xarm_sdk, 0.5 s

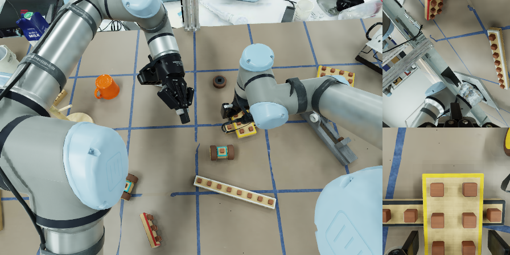R 566 -159 30, 0 0 -100, -23 97 0, 81. L 469 21 225, -90 -26 -35, 44 -57 -70, 0. Camera 177 -20 802, 42 4 -91, -2 -100 -5
right.set_servo_cartesian([566.3, -159.5, 29.6, 180.0, -0.3, -166.9])
right.set_gripper_position(790)
left.set_servo_cartesian([469.2, 20.6, 224.8, -117.0, 38.5, 88.4])
left.set_gripper_position(0)

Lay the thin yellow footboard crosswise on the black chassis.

right.set_servo_cartesian([566.1, -159.5, 25.5, 180.0, -0.3, -166.9])
right.set_gripper_position(787)
left.set_servo_cartesian([469.1, 20.5, 224.8, -117.0, 38.5, 88.4])
left.set_gripper_position(3)
